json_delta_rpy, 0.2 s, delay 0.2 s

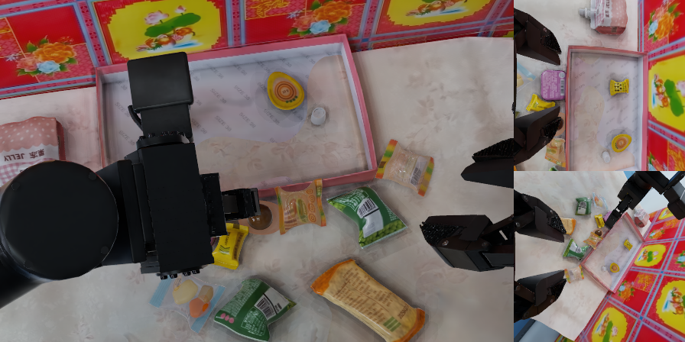R 410 -160 128, 46 41 -79, 67 -74 0, 52. L 474 84 24, 34 0 -94, 0 -100 0, 74. Camera 171 57 790, 41 -7 -91, -16 -99 0

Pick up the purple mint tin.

{"left": {"position": {"x": 0.0, "y": -0.2, "z": -3.0}, "rotation": {"roll": 0.0, "pitch": 0.0, "yaw": 0.2}, "grip": 0.62}}
